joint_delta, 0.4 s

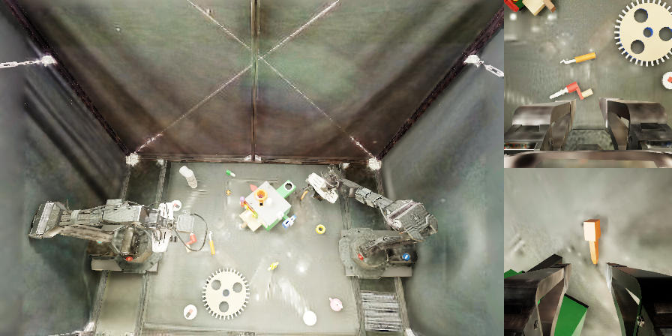R joints -59 -5 49 30 27 42, 252 -251 58, 20 38 -90, -52 -74 -43, 33. L joints 0 -38 27 0 84 0, 2 254 275, 0 -29 -96, -100 0 0, 24. Camera -223 0 1250, 44 0 -90, 2 -100 1

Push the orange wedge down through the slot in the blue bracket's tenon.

R453680228356837586499 L500500500500500500499
